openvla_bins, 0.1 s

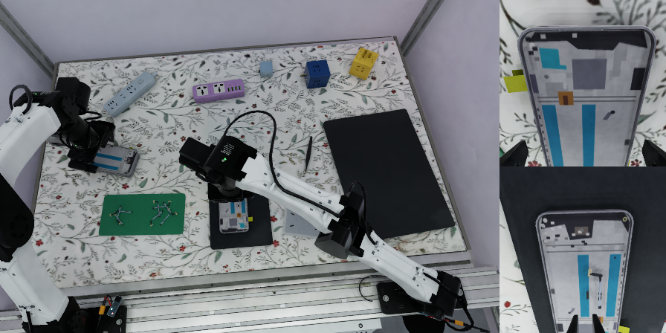R -46 72 761, -2 35 94, 100 -6 4, 11. L -398 -31 819, 0 36 93, 21 -91 36, 92. Camera 790, 0 -36 -93

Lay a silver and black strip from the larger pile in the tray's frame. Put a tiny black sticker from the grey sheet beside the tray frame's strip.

128 128 127 128 128 128 31 128 128 128 128 128 128 255
